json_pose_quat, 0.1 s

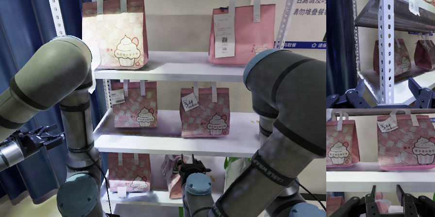R 322 7 370, 99 14 0, 14 -99 -1, 45. L 250 534 517, 91 -42 0, -42 -91 0, 88. Camera -349 10 966, 87 14 -47, 16 -99 0
{"right": {"position": [0.322, 0.007, 0.370], "rotation": [0.051, -0.705, -0.047, -0.706], "gripper": 0.045}, "left": {"position": [0.250, 0.534, 0.517], "rotation": [0.154, 0.690, -0.153, 0.690], "gripper": 0.088}}

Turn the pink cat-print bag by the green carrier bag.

{"right": {"position": [0.320, 0.006, 0.348], "rotation": [0.062, -0.704, -0.058, -0.705], "gripper": 0.046}, "left": {"rotation": [0.154, 0.690, -0.154, 0.690]}}
